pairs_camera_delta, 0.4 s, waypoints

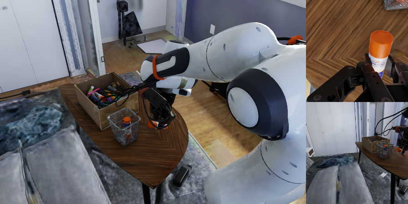R 19 90 992, -20 84 50, -58 -51 63, 26. Camera 739, 1 -78 -62

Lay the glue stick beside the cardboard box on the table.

position x=+7 y=+38 z=-48 rotation rx=+10.8 ry=+5.6 rz=-13.6 grip=-26
